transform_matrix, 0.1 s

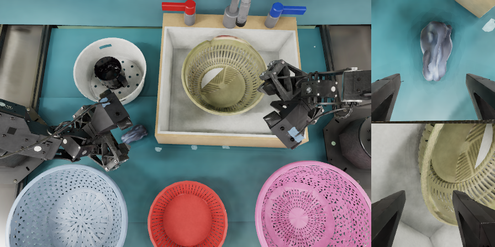R 99 -193 124, 29 34 -89, 55 71 45, 45. L 16 164 64, 29 -35 -89, -82 -57 -4, 63. Camera -129 3 677, 28 0 -96, 0 -100 0
right matrix: -0.784 0.549 0.290 0.099 0.620 0.705 0.343 -0.193 -0.016 0.449 -0.893 0.124; gripper: 0.045
left matrix: 0.496 -0.818 0.290 0.016 -0.739 -0.573 -0.354 0.164 0.456 -0.038 -0.889 0.064; gripper: 0.063

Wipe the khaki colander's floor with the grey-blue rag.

right matrix: -0.783 0.551 0.290 0.105 0.622 0.702 0.346 -0.185 -0.013 0.451 -0.892 0.108; gripper: 0.046
left matrix: 0.486 -0.826 0.286 0.020 -0.742 -0.562 -0.365 0.153 0.462 -0.035 -0.886 0.048; gripper: 0.064
